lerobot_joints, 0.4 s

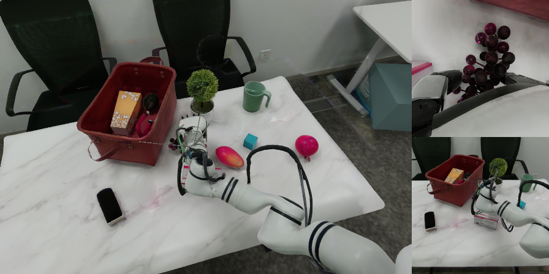R joints 48 -91 -122 47 -36 -54 63, 592 9 40, 8 10 -99, 84 -54 1, 57, tips 4 49 160, 2 132 168, -5 87 92, -23 87 84, -42 90 82. Camera 158 229 764, 49 -33 -81, -57 -82 -1
{"j1.pos": 48.1, "j2.pos": -90.9, "j3.pos": -121.7, "j4.pos": 47.2, "j5.pos": -36.2, "j6.pos": -54.0, "j7.pos": 62.8, "grip.pos": 60, "thumb_x.pos": 3.9, "thumb_y.pos": 49.4, "thumb_z.pos": 160.1, "index_x.pos": 2.1, "index_y.pos": 132.0, "index_z.pos": 168.0, "middle_x.pos": -5.3, "middle_y.pos": 87.0, "middle_z.pos": 91.6, "ring_x.pos": -23.1, "ring_y.pos": 87.1, "ring_z.pos": 84.1, "little_x.pos": -42.5, "little_y.pos": 89.6, "little_z.pos": 81.8}

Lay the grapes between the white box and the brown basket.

{"j1.pos": 48.0, "j2.pos": -92.0, "j3.pos": -122.9, "j4.pos": 41.1, "j5.pos": -39.3, "j6.pos": -50.3, "j7.pos": 67.9, "grip.pos": 14, "thumb_x.pos": 3.9, "thumb_y.pos": 49.2, "thumb_z.pos": 160.1, "index_x.pos": 2.1, "index_y.pos": 132.0, "index_z.pos": 168.0, "middle_x.pos": -5.3, "middle_y.pos": 87.0, "middle_z.pos": 91.6, "ring_x.pos": -23.1, "ring_y.pos": 87.1, "ring_z.pos": 84.1, "little_x.pos": -42.5, "little_y.pos": 89.6, "little_z.pos": 81.8}
